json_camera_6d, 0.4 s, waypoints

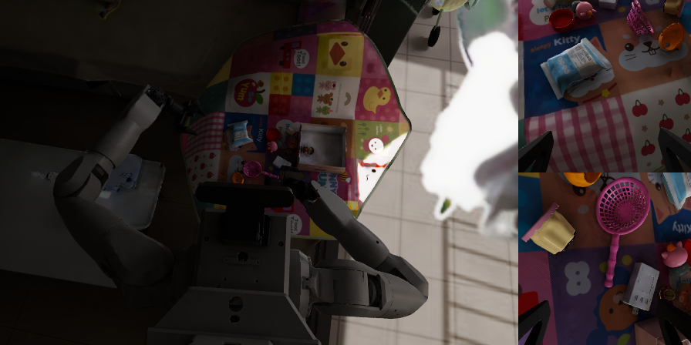R 82 36 1284, -40 -13 91, 18 -98 -6, 89. L -245 -198 1322, 69 42 59, -31 91 -28, 89. Camera 1322, 0 -35 -94
{"right": {"position": [0.082, 0.036, 1.284], "rotation": [-0.901, -0.137, -0.412, 0.176, -0.983, -0.058], "gripper": 0.089}, "left": {"position": [-0.245, -0.198, 1.322], "rotation": [0.652, -0.007, -0.758, -0.312, 0.909, -0.276], "gripper": 0.089}}

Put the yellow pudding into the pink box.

{"right": {"position": [0.025, 0.051, 1.290], "rotation": [-0.914, 0.254, -0.315, -0.286, -0.956, 0.059], "gripper": 0.089}, "left": {"position": [-0.275, -0.191, 1.321], "rotation": [0.632, -0.147, -0.761, -0.191, 0.922, -0.337], "gripper": 0.090}}
